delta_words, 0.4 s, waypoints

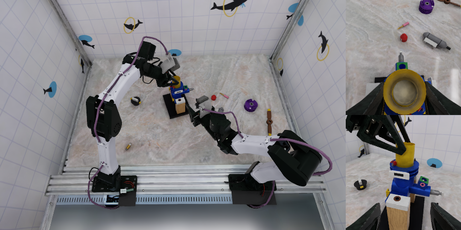R 55 754 479, -52 9 85, 85 0 52, 51. L -22 727 598, 76 64 14, 23 -6 -97, 39. Camera 945, -4 87 49, 100 4 0

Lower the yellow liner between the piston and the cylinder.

R right 0 close 1 L left 1 down 2 near 3 tipaway 1 ccw 5 tipright 1 close 11
